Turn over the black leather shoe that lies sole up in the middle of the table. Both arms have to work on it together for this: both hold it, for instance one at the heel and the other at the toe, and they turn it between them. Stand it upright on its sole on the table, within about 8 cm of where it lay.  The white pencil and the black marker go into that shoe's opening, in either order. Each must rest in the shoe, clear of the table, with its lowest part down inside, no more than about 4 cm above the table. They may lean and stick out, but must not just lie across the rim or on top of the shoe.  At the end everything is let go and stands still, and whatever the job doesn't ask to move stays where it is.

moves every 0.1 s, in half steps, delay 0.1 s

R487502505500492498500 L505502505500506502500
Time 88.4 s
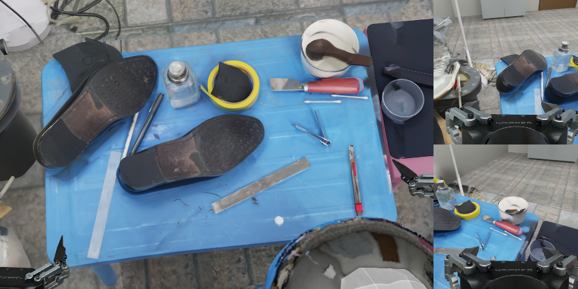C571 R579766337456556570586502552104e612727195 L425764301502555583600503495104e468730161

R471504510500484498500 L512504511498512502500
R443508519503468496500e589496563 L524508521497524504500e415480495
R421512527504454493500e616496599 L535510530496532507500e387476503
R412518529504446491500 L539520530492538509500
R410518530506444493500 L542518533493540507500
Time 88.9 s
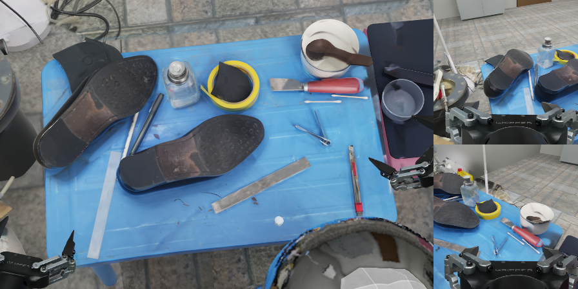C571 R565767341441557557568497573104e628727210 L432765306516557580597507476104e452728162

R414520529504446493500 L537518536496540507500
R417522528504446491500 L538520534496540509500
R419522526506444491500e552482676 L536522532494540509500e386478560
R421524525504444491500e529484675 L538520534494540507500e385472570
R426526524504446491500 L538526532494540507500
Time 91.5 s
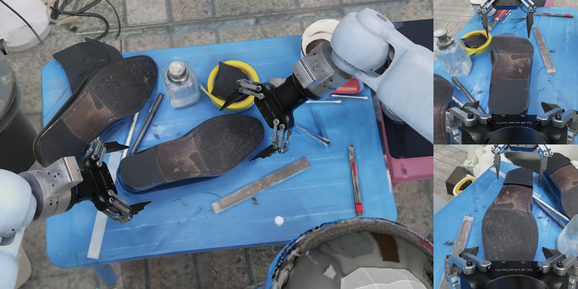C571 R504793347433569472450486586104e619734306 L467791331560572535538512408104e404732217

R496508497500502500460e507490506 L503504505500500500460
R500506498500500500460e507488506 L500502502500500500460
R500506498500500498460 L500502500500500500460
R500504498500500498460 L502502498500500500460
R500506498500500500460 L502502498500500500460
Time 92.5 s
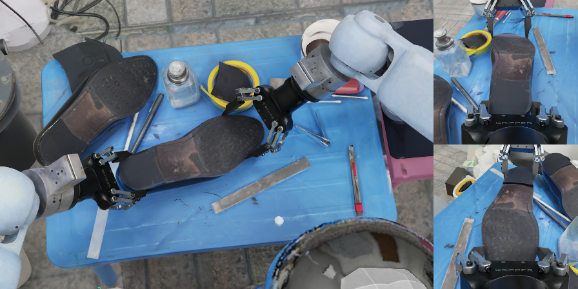C571 R504791346433569472451487586084e620732306 L468789331560573534538511408063e404732217

R497464504 L499460506
R498480502e508484510 L500476502
R498488502e507486507 L499486504
R498494502 L500492502
R498494502 L502492502
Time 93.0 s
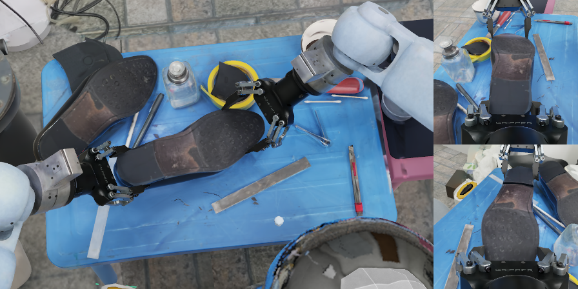C571 R503786347433569473451486586084e621730308 L468784332560572534538512408063e403730218

R498494502 L502492502
R500496502 L500494502
L500494502
L500496502
L502496502
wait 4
R503494496506502501490 L502494500506502501490
R504488491513506505490 L502488498513506505490
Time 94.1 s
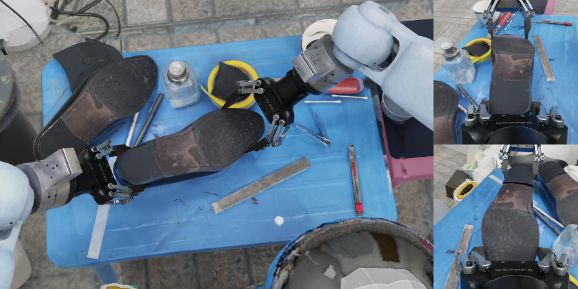C571 R503786347432569474451485586084e623729307 L468783332560572535538513408063e403730217

R508476479525510509490 L507478493527510508490
R514466472536512514490 L512470490536514512490
R515460466540512516490 L515466487541516510490
R514460464541510519490 L515466485543518511490
R512464464541508519490 L515470485543518509490
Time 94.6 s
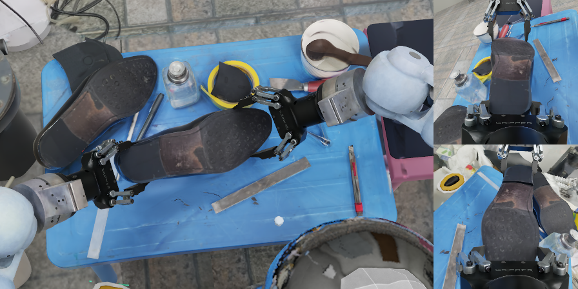C571 R507778344423564502464455582083e638723293 L470774332559563550525545414062e402725207

R510466461541506519490 L515474485544518507490
R508468463541504519490 L513478486544518505490
R504472462541500519490e534466444 L513482486542516505490
R503480464539498518490e522480451 L513488488542516505490
R503486464539496518490 L514492491542518503490
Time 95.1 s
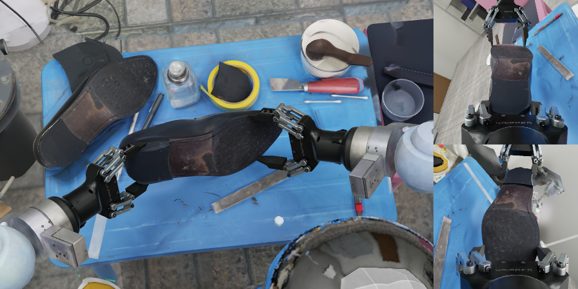C571 R510770341415544530480421558083e651713277 L473766331565543563508579439062e404722196

R503492468539494518490 L514498491542518503490
R502498470540492516490 L514502491542518503490
R501504474538488516490 L515504489541524500490
R501504476538484516490 L514504491539526500490e473494541
R502506482536478514490 L515504495536528501490e424450572
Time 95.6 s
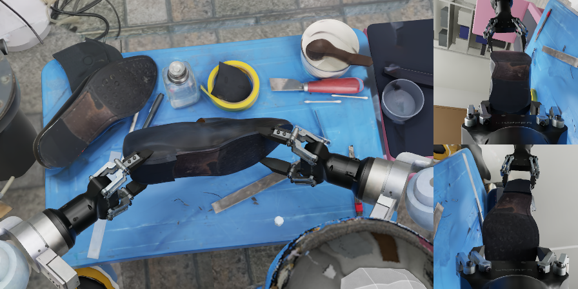C571 R512767337409517537491403521084e652713271 L475764330575519563496597476062e412731195

R502508482537474510490 L517506489536534503490
R504510491538474506490 L519506488534536505490
R504510493536472505490 L517506489533534507490
R501508496536470501490 L514504491533534509490
R502506500537470499490 L515504495533534509490e488506579
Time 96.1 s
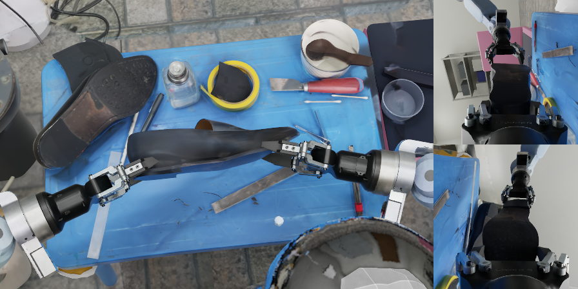C571 R513767334401499516499401485084e648720273 L477764328591506542488598513061e400725214

R502504502539470498490e476528530 L515502499534534513490
R501504504540472496490e475524534 L513502498534532515490
R500500512540474494490 L512500500536530515490
R501498515542474492490 L513502498535528517490e487478563
R500498512542474492490 L512500500535524519490e481468553
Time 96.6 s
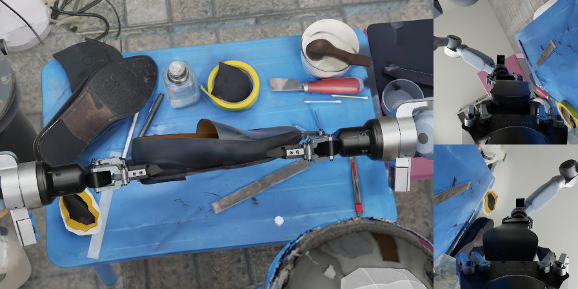C571 R514768334401502489504413450083e643725282 L478764328598511517482586548060e398725230

R497498514543476490490 L509504496534524523490
R498498518543476488490 L509508496532522525490
R498498518543476488490 L511508498534520525490
R498510520543478488490 L511520498533516527490
R496520520543480488490 L509532498531514529490e490476510
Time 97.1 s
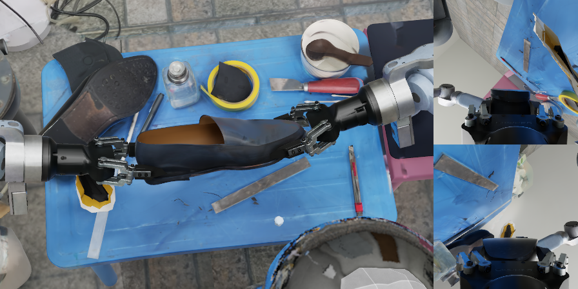C571 R515770337407522470510438422082e639723293 L479766329595530506476561575060e395719239

R494530521544480487490 L509546498530512531490e489478506
R494536521544480485490 L509554498530512533490
R494542521544482485490 L509562498530508533490
R492546519544484485490 L506566499530506533490
R488550518544486485490 L507574497527504536490
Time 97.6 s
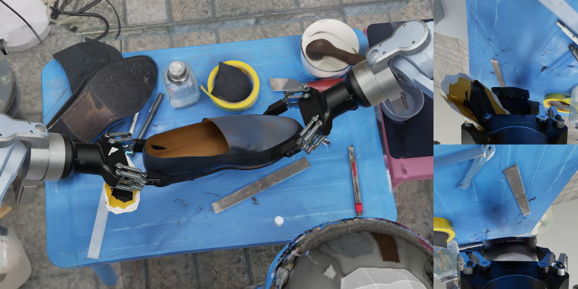C571 R516782343418549470517471406081e635721300 L480778332583555512469527591059e393715239

R488552518544486485490 L505578497525500536490
R487538512535488489490 L506564493519498528490
R487524505526492493490 L506550491512498521490
R488516500513494498490e499486514 L506538491506500511490
R489512494e499484516 L504532489
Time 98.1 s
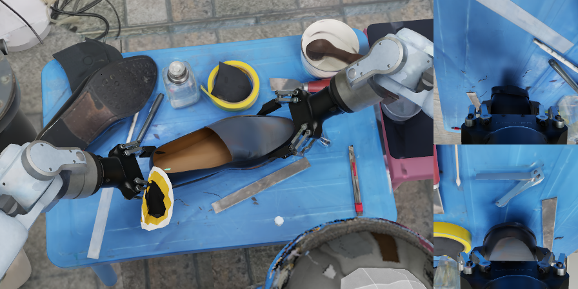C571 R516795348429568482523498403080e634721302 L479792333565571525464500593059e392715236

R491506496 L504526491
R493504496 L504522491e496492509
R492498498 L502516492e494488509
R490494498e502486511 L500512492
R492494498502498502524e502482513 L500510492498502500530
